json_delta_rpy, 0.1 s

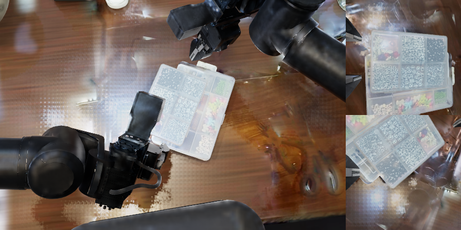R 480 -107 91, -14 38 -91, 94 35 0, 0. L 294 26 88, 36 -20 -91, -50 -87 -1, 49. Camera 145 -23 867, 26 -1 -97, -14 -99 -2

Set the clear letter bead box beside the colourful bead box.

{"right": {"position": {"x": 0.2, "y": -0.9, "z": -0.6}, "rotation": {"roll": -0.1, "pitch": 0.1, "yaw": 0.4}}, "left": {"position": {"x": -0.7, "y": -2.2, "z": -0.2}, "rotation": {"roll": -0.1, "pitch": 0.1, "yaw": 0.1}, "grip": 0.45}}
